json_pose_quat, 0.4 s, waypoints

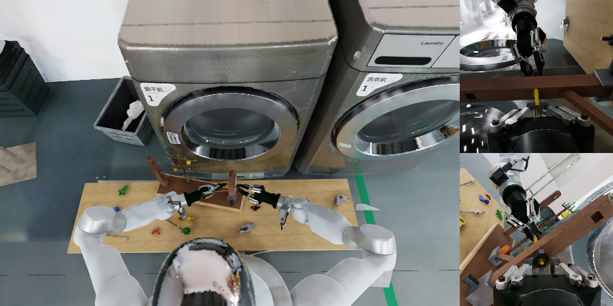R 487 -70 314, 42 90 -10, 57 -18 80, 25. L 503 -4 315, 36 -93 -1, 0 1 -100, 6. Camera 41 -41 1491, 47 1 -88, -3 -100 -2
{"right": {"position": [0.487, -0.070, 0.314], "rotation": [0.068, -0.376, -0.638, -0.669], "gripper": 0.025}, "left": {"position": [0.503, -0.004, 0.315], "rotation": [0.133, -0.129, 0.699, -0.690], "gripper": 0.006}}

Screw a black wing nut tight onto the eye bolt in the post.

{"right": {"position": [0.491, -0.070, 0.314], "rotation": [0.171, -0.460, -0.602, -0.630], "gripper": 0.000}, "left": {"position": [0.499, -0.010, 0.315], "rotation": [0.126, -0.126, 0.699, -0.693], "gripper": 0.000}}
